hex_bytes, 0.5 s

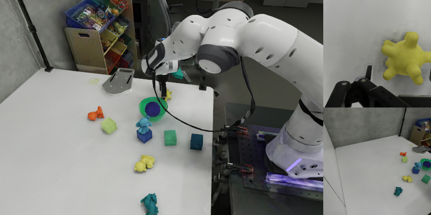R 4 784 918, -1 100 -1, 13 0 -99, 85. Camera 813, 0 70 72, 100 0 0

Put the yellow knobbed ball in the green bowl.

7FF8028038157FA7F9CE7
